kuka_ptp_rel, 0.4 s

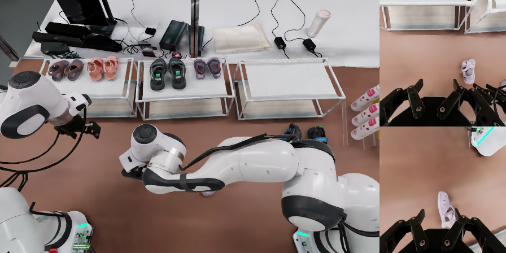R joints 60 44 13 -79 -5 132 -100, 252 215 123, -4 20 -98, 13 97 19, 85. L joints -49 -40 32 -155 22 117 -35, 335 438 253, 0 0 -100, 4 -100 0, 83. Camera 6 6 1012, 46 2 -89, 3 -100 0

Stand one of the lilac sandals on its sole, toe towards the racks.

R: PTP_REL {A1 0.05, A2 0.19, A3 0.15, A4 -0.10, A5 0.10, A6 0.73, A7 -1.39}
R: GRIP(84.7)
L: GRIP(83.9)
